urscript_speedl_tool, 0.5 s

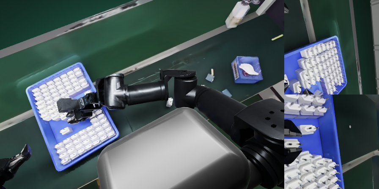R -331 730 121, -74 61 -28, -35 0 94, 21. L -477 621 -2, -14 61 78, 98 -1 19, 107. Camera 841, 0 95 31, 100 0 0

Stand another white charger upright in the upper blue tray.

speedl(in_tool([-0.082, -0.007, -0.224, 0.30, 0.28, -0.19]), a=5) # right
rq_move(207) # right
speedl(in_tool([0.000, 0.000, 0.000, 0.00, 0.00, 0.00]), a=5) # left
rq_move(0) # left
